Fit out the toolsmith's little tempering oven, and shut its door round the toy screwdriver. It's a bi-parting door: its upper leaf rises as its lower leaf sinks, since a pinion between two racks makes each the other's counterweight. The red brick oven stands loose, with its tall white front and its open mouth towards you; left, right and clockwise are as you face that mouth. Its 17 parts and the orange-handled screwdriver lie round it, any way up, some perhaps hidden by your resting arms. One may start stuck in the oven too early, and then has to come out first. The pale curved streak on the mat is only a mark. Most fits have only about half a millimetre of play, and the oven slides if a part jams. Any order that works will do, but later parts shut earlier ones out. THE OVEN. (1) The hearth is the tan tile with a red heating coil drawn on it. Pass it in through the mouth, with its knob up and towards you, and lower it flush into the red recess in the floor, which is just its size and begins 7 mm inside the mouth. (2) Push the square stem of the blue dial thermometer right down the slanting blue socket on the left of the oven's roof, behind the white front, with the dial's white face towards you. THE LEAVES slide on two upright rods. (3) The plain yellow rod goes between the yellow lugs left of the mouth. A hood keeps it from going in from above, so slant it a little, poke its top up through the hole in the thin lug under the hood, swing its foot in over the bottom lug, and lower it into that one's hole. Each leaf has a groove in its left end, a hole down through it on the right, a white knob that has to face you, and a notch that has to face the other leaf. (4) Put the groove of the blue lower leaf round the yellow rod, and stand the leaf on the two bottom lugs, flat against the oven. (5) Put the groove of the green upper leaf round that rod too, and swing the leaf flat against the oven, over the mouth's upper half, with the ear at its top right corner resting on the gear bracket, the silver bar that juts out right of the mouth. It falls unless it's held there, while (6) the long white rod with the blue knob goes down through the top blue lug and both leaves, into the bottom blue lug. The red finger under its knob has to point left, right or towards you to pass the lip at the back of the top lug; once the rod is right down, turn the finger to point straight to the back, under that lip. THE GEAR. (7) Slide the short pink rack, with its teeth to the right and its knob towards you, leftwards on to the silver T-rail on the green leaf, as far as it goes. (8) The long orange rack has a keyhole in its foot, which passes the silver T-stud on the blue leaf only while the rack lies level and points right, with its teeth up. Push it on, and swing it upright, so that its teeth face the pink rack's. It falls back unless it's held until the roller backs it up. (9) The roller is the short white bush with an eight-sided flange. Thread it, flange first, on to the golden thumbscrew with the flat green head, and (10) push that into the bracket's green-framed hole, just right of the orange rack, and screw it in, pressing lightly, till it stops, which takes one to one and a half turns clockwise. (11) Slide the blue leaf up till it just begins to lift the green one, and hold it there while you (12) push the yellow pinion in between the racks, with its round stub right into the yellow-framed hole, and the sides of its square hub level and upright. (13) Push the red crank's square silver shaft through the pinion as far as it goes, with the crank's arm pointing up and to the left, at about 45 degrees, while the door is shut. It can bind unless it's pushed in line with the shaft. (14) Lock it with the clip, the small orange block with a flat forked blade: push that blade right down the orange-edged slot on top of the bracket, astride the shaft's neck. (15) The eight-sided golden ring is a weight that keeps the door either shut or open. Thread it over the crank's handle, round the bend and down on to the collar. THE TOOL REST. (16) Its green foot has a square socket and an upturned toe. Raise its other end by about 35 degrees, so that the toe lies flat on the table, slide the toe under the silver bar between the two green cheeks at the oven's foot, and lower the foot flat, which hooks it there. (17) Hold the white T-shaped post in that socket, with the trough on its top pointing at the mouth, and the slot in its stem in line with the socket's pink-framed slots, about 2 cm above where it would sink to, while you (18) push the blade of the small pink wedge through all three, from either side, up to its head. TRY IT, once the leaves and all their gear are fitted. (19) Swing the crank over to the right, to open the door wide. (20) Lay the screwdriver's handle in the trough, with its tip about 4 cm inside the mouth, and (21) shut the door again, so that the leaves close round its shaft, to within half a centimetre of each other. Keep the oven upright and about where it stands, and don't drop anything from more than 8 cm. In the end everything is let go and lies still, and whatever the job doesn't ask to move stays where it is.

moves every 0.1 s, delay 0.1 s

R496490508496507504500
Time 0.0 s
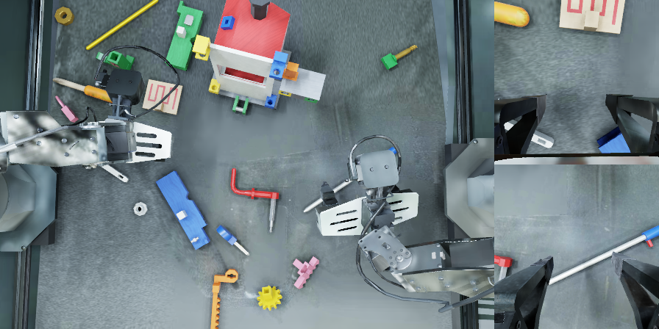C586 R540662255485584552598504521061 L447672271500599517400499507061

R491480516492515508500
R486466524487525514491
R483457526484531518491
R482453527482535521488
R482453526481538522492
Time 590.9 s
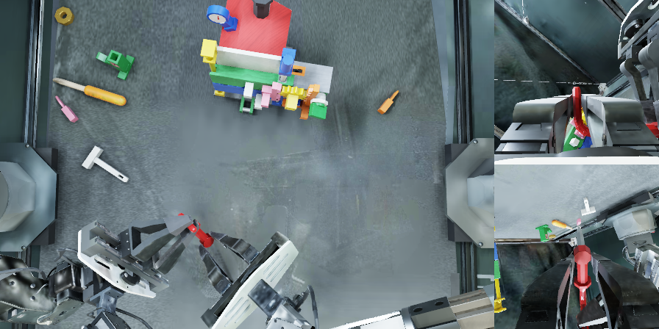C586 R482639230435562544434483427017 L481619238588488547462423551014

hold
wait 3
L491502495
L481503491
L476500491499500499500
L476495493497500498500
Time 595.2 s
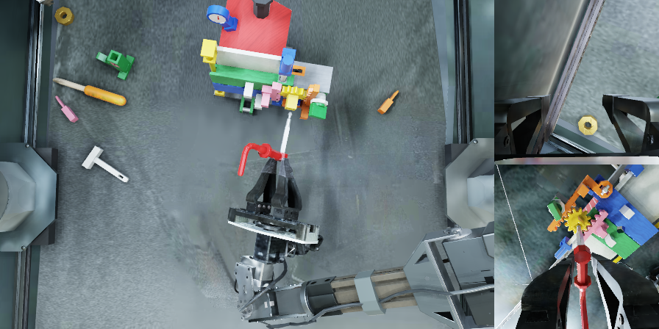C586 R510641262515500599425565512017 L415654343513596525460482590054

L461539488480492510500
L474535491485494507500
L483531495489496504500
L494517499495498502500
L499505501
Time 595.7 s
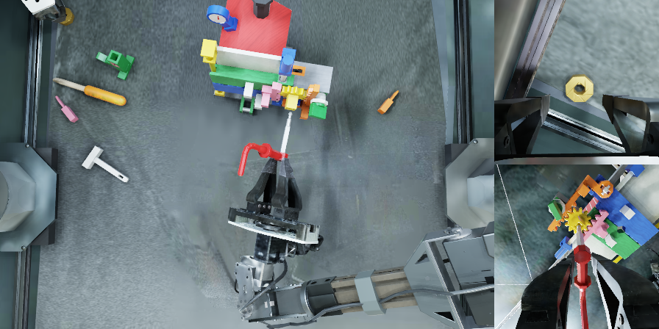C586 R510641262515500599425566512017 L401672338499600499454500589054

L502496503
L503495503
L503495503
L503495503
L503495503
L502496502
L502496502
L502496502
L502496502
L503496503
L502496502
L501496501
L501496502
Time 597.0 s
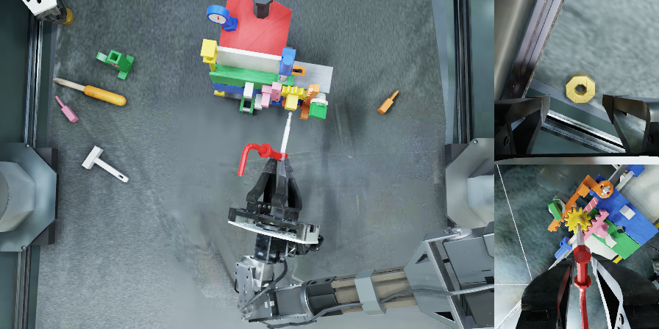C586 R510641262515500599425566512017 L401673338499600498453501588054

L501496501
L501497501
L501497501
L501497502
L501497501
L501497501
L501497501
L501497501
L501497501
L501497501
R501500501 L501497501
L501497501
R501500502 L501497501
R501501502501500500490 L501497502
R501500503 L500497501
R501500503501499500490 L500497502
R501500504 L501497501
R501500504 L501498501
R501499503501499501490 L501498501
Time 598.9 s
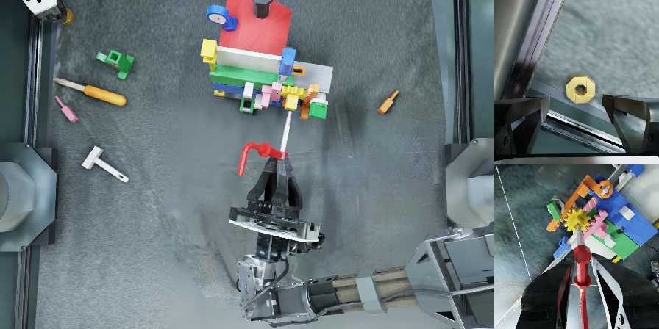C586 R510641263514499599426566511017 L401673338499600499453501588054

R501499504 L501498500
R501499504 L501498500
R502499504501500501490 L501498501
R502500504 L500497501
R501500503 L501498500
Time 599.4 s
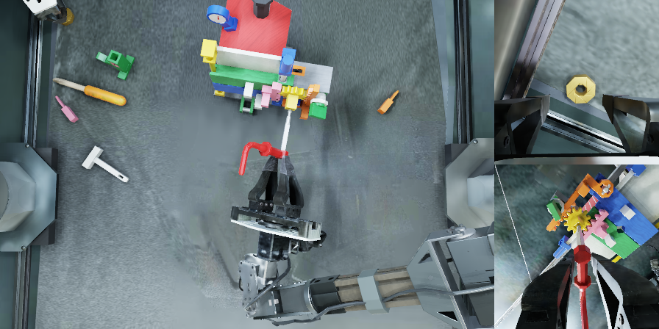C586 R511641263513498599426566511017 L401673338499600499453501588054

R501500502 L501497501
R501499503 L501497501
R501500503 L500497501
R501500503 L501498501
R501500503 L501497501
R500500502 L501497501
L500498500
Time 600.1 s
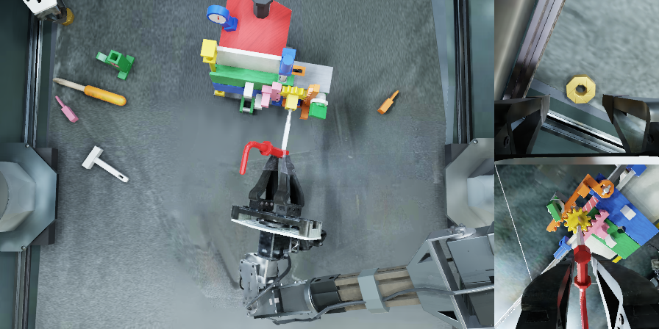C586 R511641263513498599426566511017 L401673338499600499453501588054

L501497501
L500497501
L500497501
L501498501
L501498500
L500498501
L500498500
L501498501
L501498501
L501498501
L501498501
L500498501
L501497501
L500498501
L501498500
hold
R501500501 L501498501
R500500501 L500498501
R501499503501500501490 L500498501
R501500503 L500498501
R501500503
R501500503
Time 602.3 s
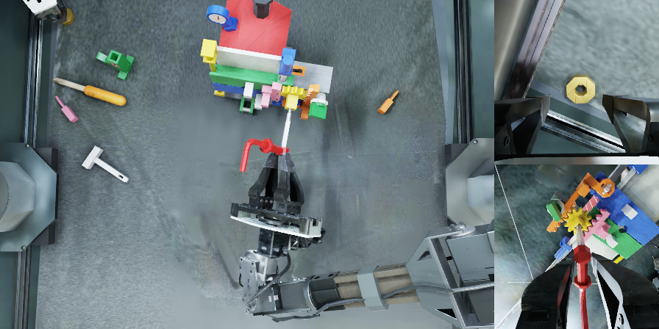C586 R511641264513497599425565512017 L401673338499600499453501588054

R502500503 L501498501
R502500504500499500490 L500498501
R501499504
R501500503
R501499504
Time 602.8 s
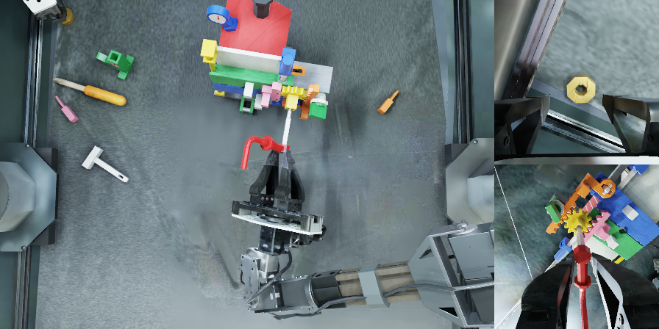C586 R511641265512497599425565511017 L401672338499600499453501588054

R501499505
R501499505
R501500505
R501500505
R501500505
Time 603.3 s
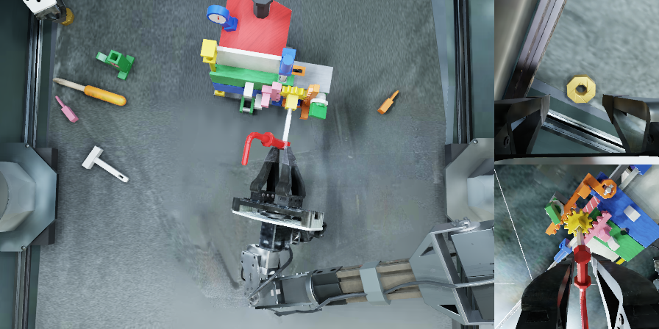C586 R511641267512497599425565511017 L401672338499600499453500588054

R501499505
R501499504
R502499505
R502499505
R501500505
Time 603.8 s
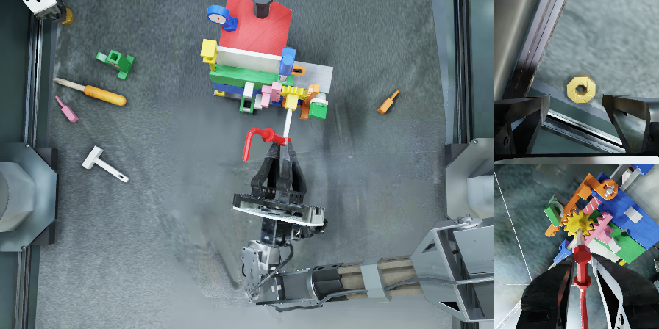C586 R511641268512497599425565511017 L401672338499600499453500588054

R501500504
R501500505
R502499506
R502499507
R501499507
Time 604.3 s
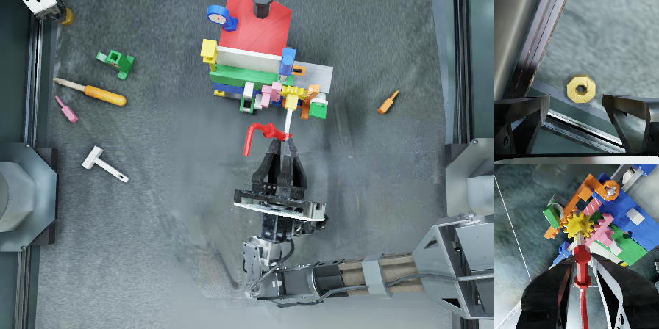C586 R512641270512497599425565511017 L401672338499600499453500588054

R501500508
R502499508
R502500508
R502499508
R502499507
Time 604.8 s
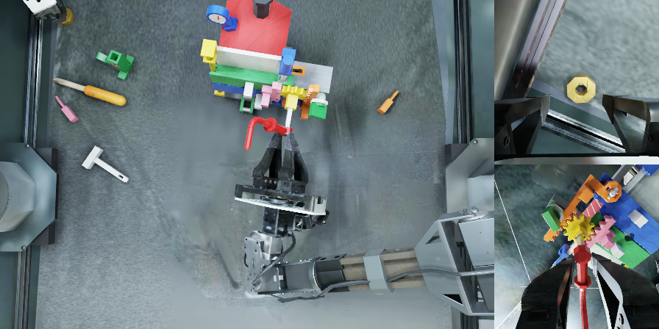C586 R512640272512497599424565511017 L401672338499600499453500588054

R501500507
R501499507
R502499507
R502500507
R501499506
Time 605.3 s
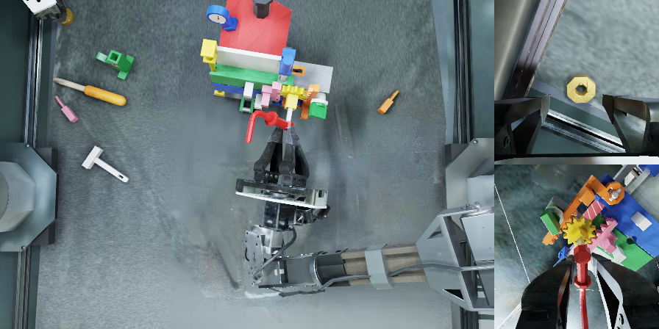C586 R512640275512497599425565511017 L401672338499600499453500588054

R501500506
R502499506
R501500506
R502500506
R502500507
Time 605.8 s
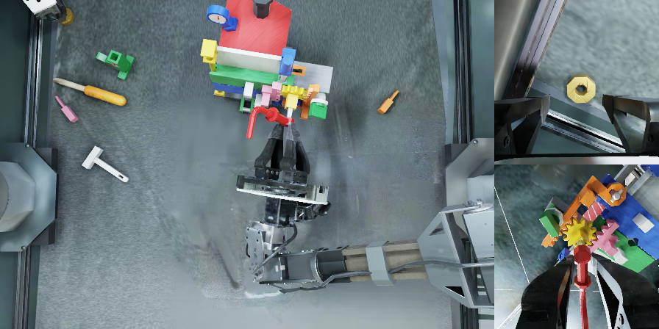C586 R513640276512497599424565511017 L401672338499600499453500588054

R502500507
R501500508
R501499508
R502500507
R502500506
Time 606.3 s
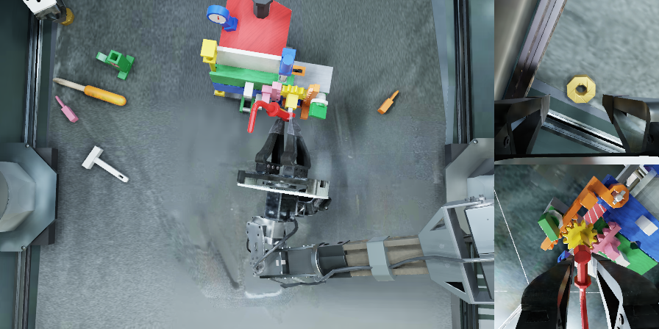C586 R513640278512497599424565511017 L401672338499600499453500588054

R501500506
R501500507
R501500506
R501500504
R501500503
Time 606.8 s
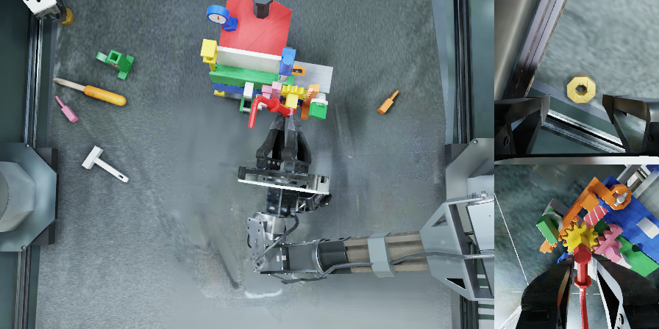C586 R513640280512497599425565511017 L401672338499600499453500588054

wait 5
R500500500
hold
hold
hold
R500500500500500500514
R500500500500500500512
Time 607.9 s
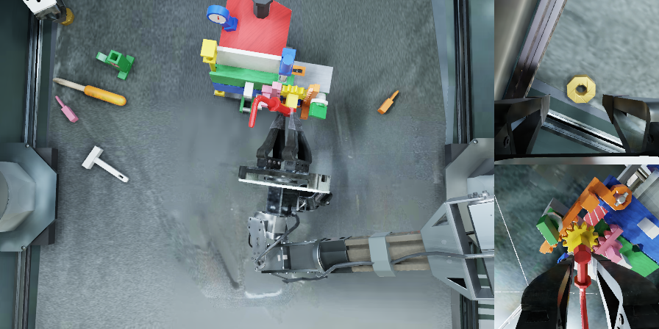C586 R513640280512497599425565511017 L401672338499600499453500588054

R500500500500500500510
hold
R500501497
R500501497
R499501486
R497501476
